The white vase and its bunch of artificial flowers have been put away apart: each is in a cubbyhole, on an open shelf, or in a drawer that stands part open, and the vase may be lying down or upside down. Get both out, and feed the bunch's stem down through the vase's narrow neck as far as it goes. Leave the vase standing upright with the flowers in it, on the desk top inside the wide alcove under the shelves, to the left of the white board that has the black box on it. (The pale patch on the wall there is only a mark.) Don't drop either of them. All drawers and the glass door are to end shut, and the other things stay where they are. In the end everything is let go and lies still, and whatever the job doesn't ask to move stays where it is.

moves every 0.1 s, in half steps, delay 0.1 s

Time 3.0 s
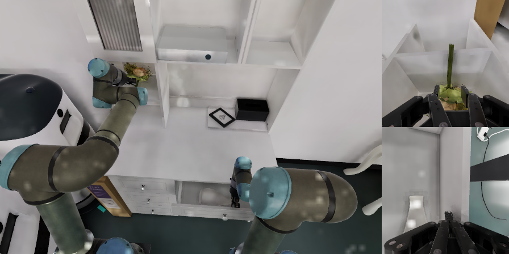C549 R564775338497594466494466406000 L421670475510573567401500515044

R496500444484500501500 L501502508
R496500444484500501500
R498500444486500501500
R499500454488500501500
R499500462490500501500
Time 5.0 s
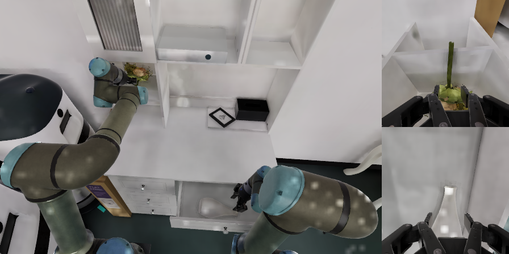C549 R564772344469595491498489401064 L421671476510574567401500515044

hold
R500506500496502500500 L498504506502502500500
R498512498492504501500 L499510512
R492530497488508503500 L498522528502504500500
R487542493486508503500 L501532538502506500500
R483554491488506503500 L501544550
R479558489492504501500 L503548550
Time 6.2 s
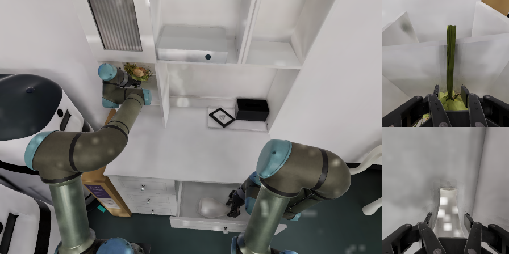C549 R559790341467593483493480402064 L423687492512573568402500518044

R490526495 L504522524
R492518497 L503514514
R494514496 L503510510
R496506498500500500460 L502504504502500500460
R498502498500500500460 L500502504502500500460
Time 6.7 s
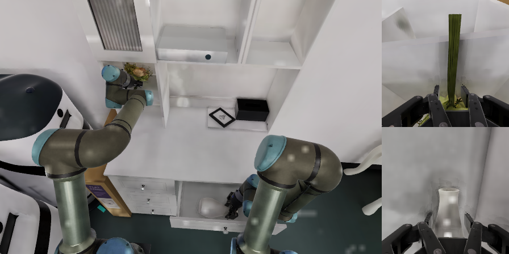C549 R557794341467593483493480402064 L424690496512572568402500518044

R498500500500500500460 L500500502500500500460
R500500500500500500460 L500502500500500500471
R500500500500500500460 L500500500500500500486
R500500500500500500460 L500500500500500500495
hold
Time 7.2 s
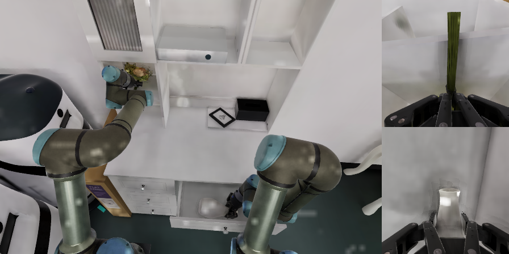C549 R557794340467593483493480402051 L424690496513572568402500518003

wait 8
L500498498
hold
R500496500 L497492492
R502494502 L497484486
R506482504 L493476462
R510474505 L490474445
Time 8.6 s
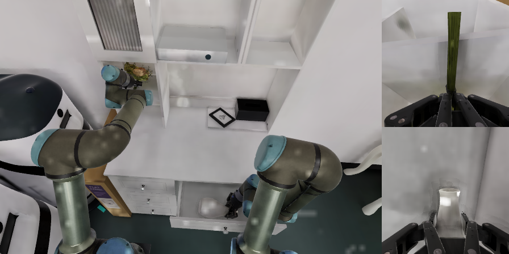C549 R557794340467593483493479402051 L423688494513572568402500518003

R517456511 L484476415
R521446513 L481478403
R529426516 L482480385510500499497
R533414518 L484478383518500497497
R532402522 L490476376532500494497
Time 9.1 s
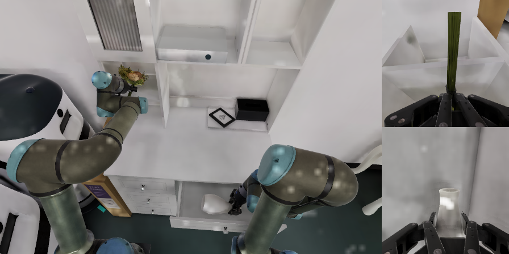C549 R562780343467593483493479402051 L420684472513569571402500518003

R526398524 L492472376538500493497
R514390527 L496474380542500493497
R504386530 L496474388540500493497
R494388530 L496482418530500494497
R490394529 L498486442520500495497
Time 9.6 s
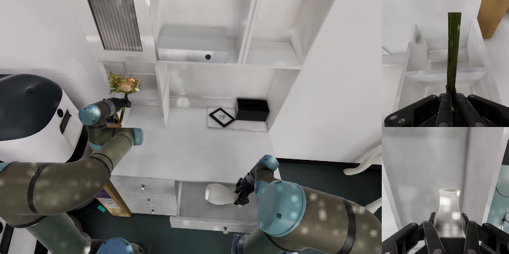C549 R565756348467593483493479402051 L419678446516545588402499518003

R491422521 L498494474508500497497
R493444515 L499498488
R496476506
R498488506
hold
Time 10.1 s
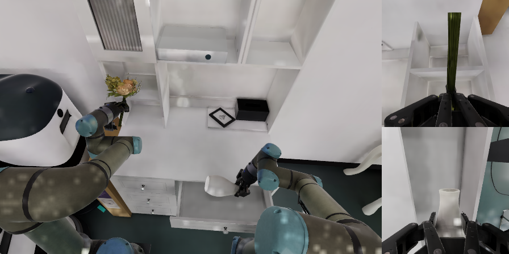C549 R563745351467593483493480402051 L419678443517541590402500518003

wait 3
R495492510508494499490 L510496493504502498497
R491486519516486497490 L519490489508504495497
R479470542536470494490 L542476473517512491497
R470458558549460489490 L560466464523516488497
R459446575563448486490 L577458453529522484497
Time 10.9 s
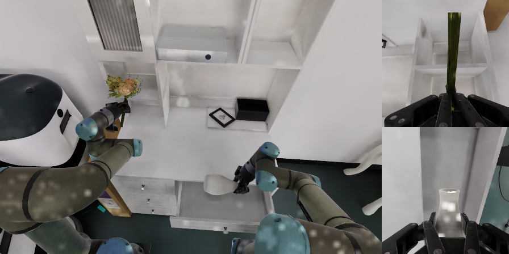C549 R560740358472596496507498400051 L424674439524532592403502524003

R457442579567444485490 L583456450529522482497
R455440581569442485490 L585454448531524482497
R456438583569442485490 L585458448531524482497
R454438583569442485490 L585458448531524482497
R454438583569442483490 L587458448531524482497
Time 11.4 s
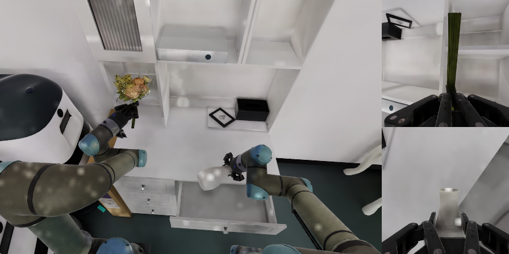C549 R550726377476590537550544426051 L443664428543505590410507542003

R449442582569442485490 L589460456531522482497
R447444582571442485490 L592464464531522482497
R439450580569442485490 L594470474529522482497
R435454579569442483490 L599470479529522484497
R427460579569442483490 L601474485529522484497
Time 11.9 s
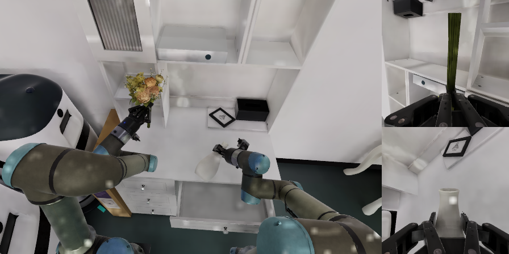C549 R537714396461564566578561487051 L463655420556478579420507559003

R423460579571442485490 L601474487529520484497
R421462580571442485490 L599474487527520482497
R421462580569442485490 L599474487527520484497
R421464580569442483490 L590480494523518486497
R421464580569442485490 L582486500519516489497
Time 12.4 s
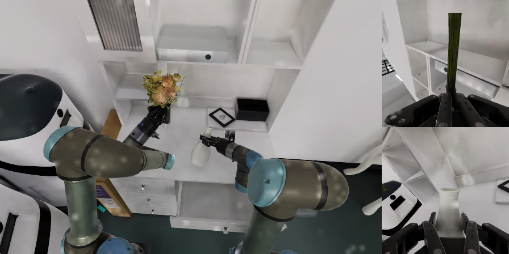C549 R520704414434531569575540553051 L486649417563455563430501572003

R423466573567446485490 L565496514512510493497
R427468571563448488490 L554504522506506496497
R436478556549462489490 L540510529
R447488546536472492490 L536512530
R467500522516488497490 L526510524
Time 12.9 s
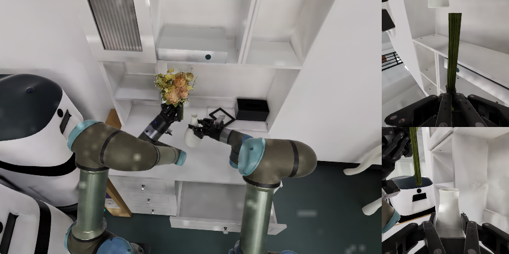C549 R504698428415512551552502586051 L497649421565449557434500575003

R481504515506494500490 L519508517
R494504502 L509504507
R496502504 L504502504
hold
hold
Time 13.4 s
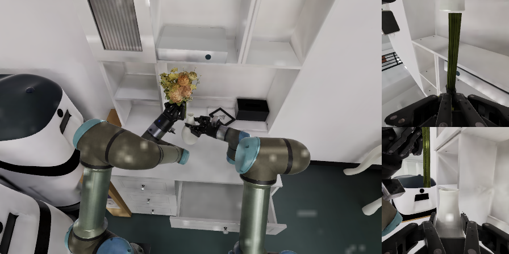C549 R502698430414511549549500587051 L499650423565449557434500575003

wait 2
L504498504
L506494506
L513490511
L517486513
L523486518
L526488522
L526494524
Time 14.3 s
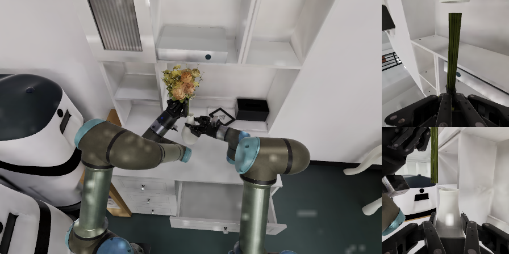C549 R502699430414511549549500587051 L503648427565449557434500575003

L526496522
L519504517
L515506511
L506516506
L502518502
